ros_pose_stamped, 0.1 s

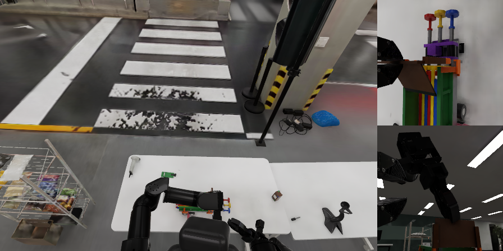R 266 -219 214, 47 79 39, 15 37 -92, 25. L 419 -128 197, 46 -4 -89, 3 100 -3, 4. Camera -95 78 1398, 69 -4 -72, -2 -100 3
right_pose: {position: {x: 0.2661, y: -0.2186, z: 0.2139}, orientation: {x: -0.527, y: 0.162, z: -0.196, w: 0.811}}
right_gripper: {position: 0.0249}
left_pose: {position: {x: 0.4195, y: -0.1276, z: 0.1967}, orientation: {x: 0.013, y: 0.972, z: -0.017, w: 0.235}}
left_gripper: {position: 0.0045}

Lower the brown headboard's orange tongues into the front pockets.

right_pose: {position: {x: 0.2661, y: -0.2185, z: 0.2138}, orientation: {x: -0.527, y: 0.162, z: -0.196, w: 0.811}}
right_gripper: {position: 0.0251}
left_pose: {position: {x: 0.4200, y: -0.1276, z: 0.1932}, orientation: {x: 0.014, y: 0.971, z: -0.013, w: 0.239}}
left_gripper: {position: 0.0000}
